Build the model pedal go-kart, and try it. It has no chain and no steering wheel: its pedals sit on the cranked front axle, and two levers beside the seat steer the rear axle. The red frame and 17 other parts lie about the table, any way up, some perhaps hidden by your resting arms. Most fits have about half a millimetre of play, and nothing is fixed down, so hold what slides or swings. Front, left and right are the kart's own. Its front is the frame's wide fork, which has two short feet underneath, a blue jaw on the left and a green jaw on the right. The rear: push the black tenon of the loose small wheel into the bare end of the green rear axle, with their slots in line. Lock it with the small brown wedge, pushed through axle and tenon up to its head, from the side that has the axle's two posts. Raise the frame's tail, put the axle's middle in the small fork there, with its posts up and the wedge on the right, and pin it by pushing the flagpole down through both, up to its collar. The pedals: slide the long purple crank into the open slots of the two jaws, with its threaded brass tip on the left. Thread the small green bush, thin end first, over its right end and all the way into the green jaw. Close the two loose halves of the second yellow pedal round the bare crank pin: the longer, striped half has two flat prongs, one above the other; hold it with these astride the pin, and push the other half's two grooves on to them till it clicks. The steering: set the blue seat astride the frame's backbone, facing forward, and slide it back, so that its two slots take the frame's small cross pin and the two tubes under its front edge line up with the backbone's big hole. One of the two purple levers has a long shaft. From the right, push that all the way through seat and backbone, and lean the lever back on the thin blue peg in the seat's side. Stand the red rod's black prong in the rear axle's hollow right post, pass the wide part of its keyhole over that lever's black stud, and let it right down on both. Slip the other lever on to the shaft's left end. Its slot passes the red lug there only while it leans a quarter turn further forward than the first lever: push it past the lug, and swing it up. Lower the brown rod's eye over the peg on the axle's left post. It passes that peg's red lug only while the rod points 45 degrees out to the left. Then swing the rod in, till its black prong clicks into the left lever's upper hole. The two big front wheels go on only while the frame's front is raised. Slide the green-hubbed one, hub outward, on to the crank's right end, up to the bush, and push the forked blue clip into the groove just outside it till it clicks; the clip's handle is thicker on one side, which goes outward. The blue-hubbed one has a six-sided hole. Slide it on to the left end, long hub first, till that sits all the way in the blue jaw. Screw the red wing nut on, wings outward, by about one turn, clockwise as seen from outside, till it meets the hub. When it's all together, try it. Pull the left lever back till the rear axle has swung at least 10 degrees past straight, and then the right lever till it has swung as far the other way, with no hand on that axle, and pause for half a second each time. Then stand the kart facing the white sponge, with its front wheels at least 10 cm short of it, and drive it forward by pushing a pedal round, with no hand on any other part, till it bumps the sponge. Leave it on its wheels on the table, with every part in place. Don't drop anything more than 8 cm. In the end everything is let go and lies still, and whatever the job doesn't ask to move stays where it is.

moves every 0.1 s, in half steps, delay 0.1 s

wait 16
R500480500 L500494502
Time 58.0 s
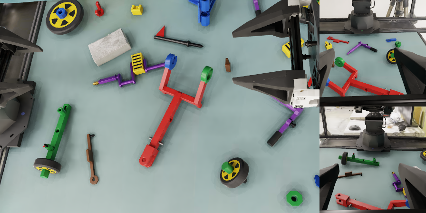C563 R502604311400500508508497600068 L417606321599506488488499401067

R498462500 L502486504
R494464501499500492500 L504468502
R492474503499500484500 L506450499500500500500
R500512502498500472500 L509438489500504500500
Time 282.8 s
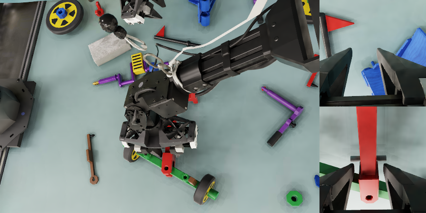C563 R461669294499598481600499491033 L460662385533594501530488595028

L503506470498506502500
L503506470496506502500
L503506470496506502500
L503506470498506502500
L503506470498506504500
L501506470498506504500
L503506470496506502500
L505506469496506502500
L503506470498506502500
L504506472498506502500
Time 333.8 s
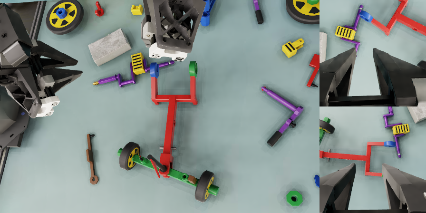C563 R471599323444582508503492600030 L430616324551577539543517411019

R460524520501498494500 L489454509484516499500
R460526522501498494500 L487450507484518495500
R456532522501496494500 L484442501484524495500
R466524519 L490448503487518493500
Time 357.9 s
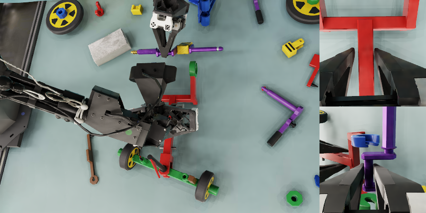C563 R462658350465566434510573568009 L463672318505588547599501489019

L502498500500500500492
L502498500500500500492
L502498500500500500492
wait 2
R498502498
R497504494
R496504494500498502493
R493504493
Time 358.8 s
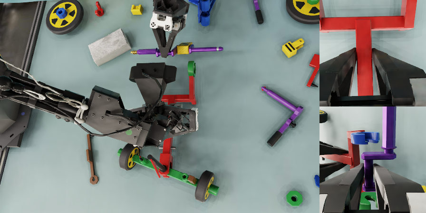C563 R462658349465566434510573568009 L463672318504588547599501489016

R493504491
R493506491500498502493
R494506495
R498506496
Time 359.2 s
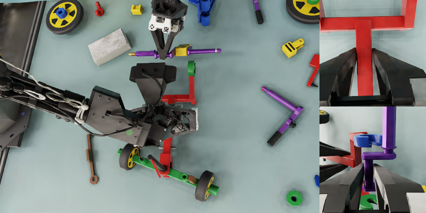C563 R461658348464566434508573568009 L463672318504588547599501489016

R500506498
R500506498
R500506498
R500506498
R500506498
R502508498
R502506500
R502506500
R500506500
R500506500
R500506500
R502506500
R502506500
R502506500
R502506500
R500506500
R500506500
R500504498498498498493
R500504498
R498504500
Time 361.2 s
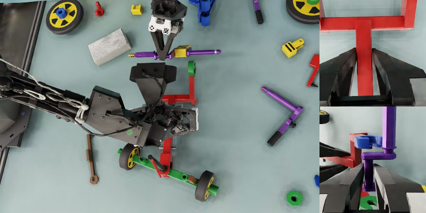C563 R461658348465566433507573568009 L463672318504588547599501489016

hold
R496500502
R496500502
R496498502
R496498502
R496498502
R496500502
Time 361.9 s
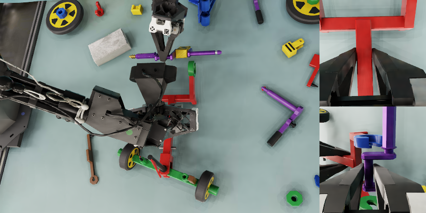C563 R461659347465565433507573568009 L463672318504588547599501489016

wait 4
R500500498
hold
R499500494
R501500494
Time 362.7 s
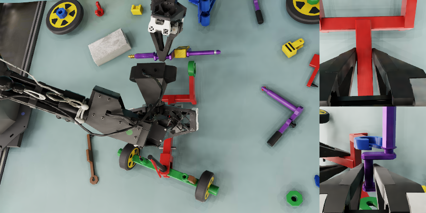C563 R461659348465566433507573568009 L463672318504588547599501489016

R501500494
R501500494
R503500494
R503500494
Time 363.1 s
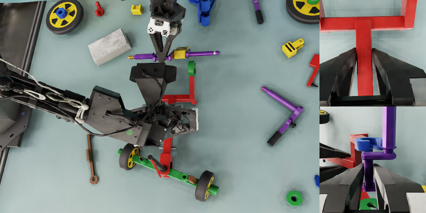C563 R460659347465566433507573568009 L463672318504588547599501489016

R505500492
R505498488
R502500482
R502498480
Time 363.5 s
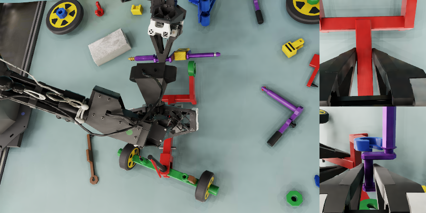C563 R460660346466566433508573568009 L463672318504588547599501489016

R500494480
R500492478
R500490480
R500488478
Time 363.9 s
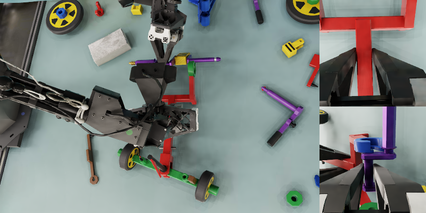C563 R460661344465566433509573568009 L463672318504588547599501489016

R500490474
R500490474
R498490476
R498488478 L500500504
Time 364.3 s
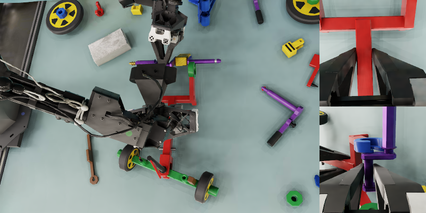C563 R460661344465566434509573568009 L463672318504588547599501489016

R498490478 L500500504
R498490478 L500500504
R498490478 L500500504
R498490478 L500500504
R498490478 L500500504
R498490480 L500500504
R498490482 L501500506
R499496490 L501500508
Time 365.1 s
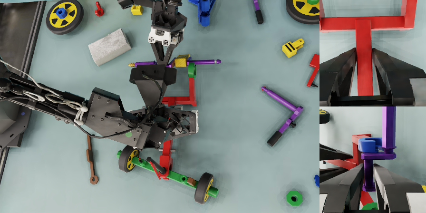C563 R460660341465566433507573568009 L463672317504588547599501489016

L501500506
R503500510
R503500514 L499502494
R503500512 L497502490
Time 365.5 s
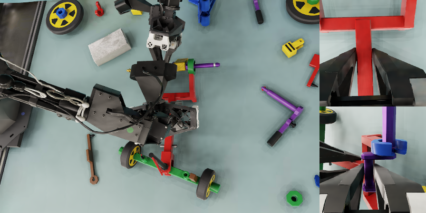C563 R460660339466566432506573568009 L463671319504588548600501490016

R503500514 L499502490
R503500514 L497502490
R503500514 L499502490
R503500514 L497502490
R503500514 L497502490
R503500512 L497502490
R503500508 L497502490
R502500504498504500493 L497502490
R502500502 L497502490
R502500500498504502493 L497502492
L498502496
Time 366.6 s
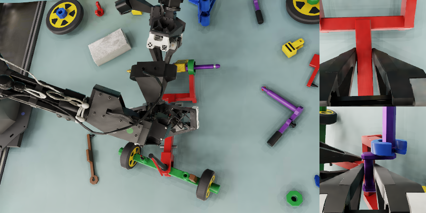C563 R460660339465565432507574567009 L463671319504588547599501490016

R500500504 L498502496
R501500506
R501500506
R501500506
R501500506
R501500506
R501500506
R500500504
R500500504
R500500504
R500500504
R503500506
R500500504
R500500504
R500500504502502500514
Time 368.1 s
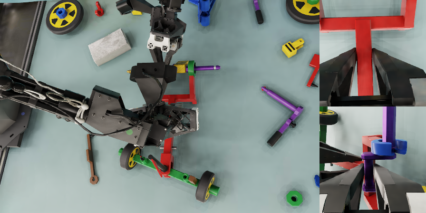C563 R460660338465564432507574566009 L463671318504588547599501489016

R503500506502502500513
R505498508500500500510
R507496507
R507492511
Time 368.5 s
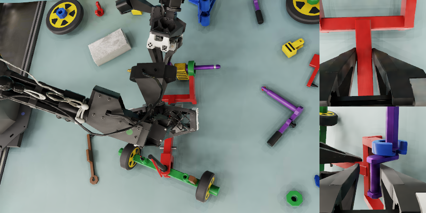C563 R459660338464564432507574567020 L463672318504588547599501489016

R508490517
R510486525
R513478535
R514472541
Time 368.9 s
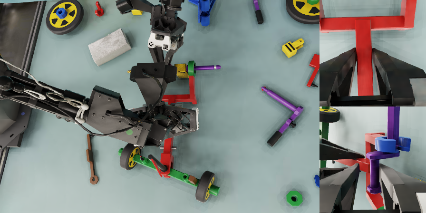C563 R461659338466564431506575566021 L463672318504588547599501489016

R514468543
R507474536
R504480526
R502490518
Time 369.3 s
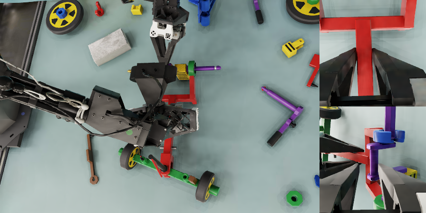C563 R462655342465564431506575566021 L463672318505588547599501489016

R501496516
R501496516
R501496516
R501496516
R501496516
R501496514
